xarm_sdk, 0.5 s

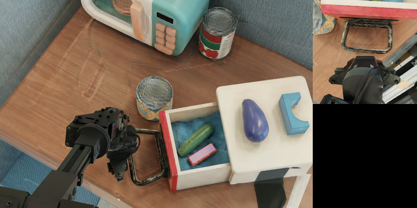R 205 81 40, 1 2 -100, -69 -72 -2, 28. Camera 4 -131 853, 36 23 -90, 54 -84 0
arm.set_servo_cartesian([204.7, 81.5, 39.8, -178.8, 0.0, -43.8])
arm.set_gripper_position(483)

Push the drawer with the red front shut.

arm.set_servo_cartesian([231.2, 42.9, 34.5, -179.3, 0.1, -44.0])
arm.set_gripper_position(498)
